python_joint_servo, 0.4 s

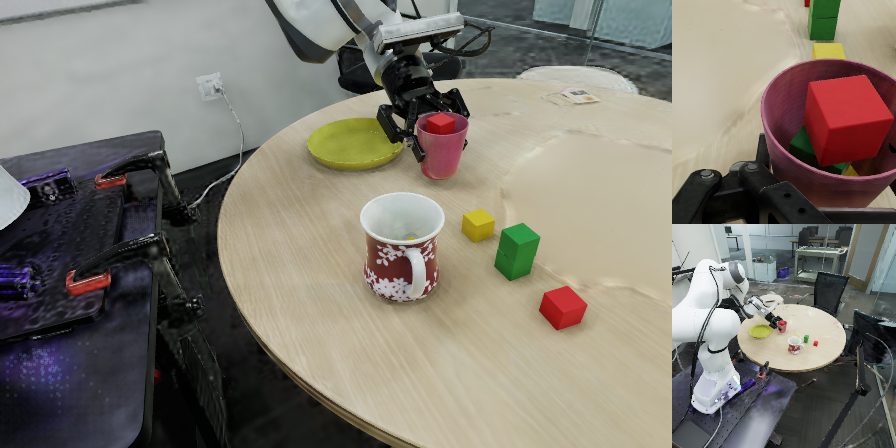R joints 35 64 -19 -86 -42 114 -39, 615 11 59, 1 -87 -50, -100 -1 -1, 68. Camera 306 -496 375, 20 77 -61, 95 -31 -9
arm.servo_j([0.609, 1.117, -0.333, -1.500, -0.739, 1.992, -0.685])
arm.gripper.move(0.068)

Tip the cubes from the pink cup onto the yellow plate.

arm.servo_j([0.587, 0.865, -0.219, -1.696, -0.660, 2.069, -0.734])
arm.gripper.move(0.028)
